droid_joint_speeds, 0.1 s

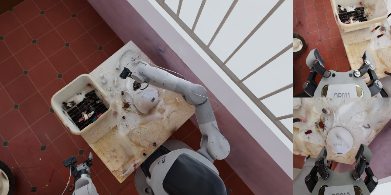R joints 10 -64 -9 -54 8 12 88, 573 -207 190, 12 5 -99, 30 -96 -1, 93. L joints 92 -49 -109 -124 34 -3 -74, 451 348 223, 75 -21 -62, -25 -97 2, 126. Camera 231 30 1443, 18 -17 -97, -67 -75 0

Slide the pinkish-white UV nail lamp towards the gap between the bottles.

[0.45, -1.13, -2.71, 1.11, 2.67, -0.91, 0.00, 0.29, 0.00, 0.00, 0.00, 0.00, 0.00, 0.00, 0.00, 0.00]
